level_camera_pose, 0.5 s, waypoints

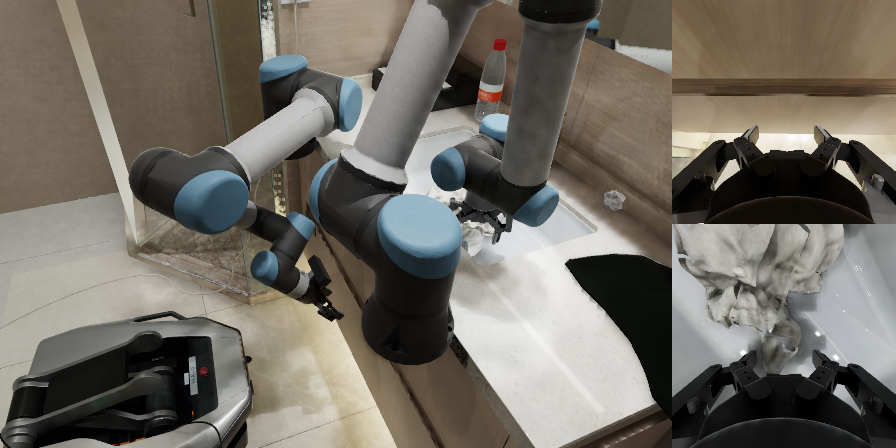R 320 729 826, 1 100 3, 97 -1 -24, 85. L -4 1034 883, 60 77 24, 37 0 -93, 85. Camera 1270, 0 64 77, 100 0 0
R580682456501600503597499476085 L499758471560577524537500407085

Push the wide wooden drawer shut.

R580670457501600503597499476085 L491755467560577523537500407085
